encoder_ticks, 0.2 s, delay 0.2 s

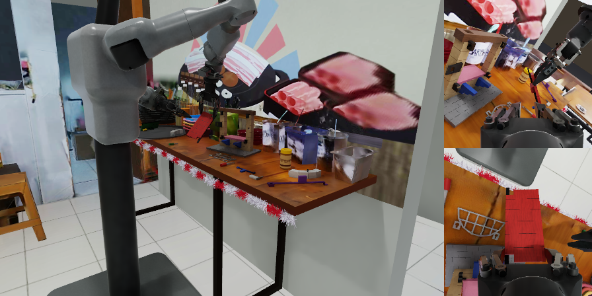R joints 53 60 -87 103 -13 37 -43, 443 41 198, 10 32 -94, -43 87 25, 69. L joints -35 -6 100 -115 -91 -1 29, 397 136 189, 42 -86 -29, -70 -51 50, 26. Camera -308 -1114 399, 57 78 -25, 81 -58 1
2652,2734,1053,3219,1903,2466,1559,69,1644,1980,3191,744,1015,2035,2376,26

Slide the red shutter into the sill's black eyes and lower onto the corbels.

2718,2849,1056,3303,1783,2366,1504,55,1644,1980,3191,744,1015,2035,2376,26
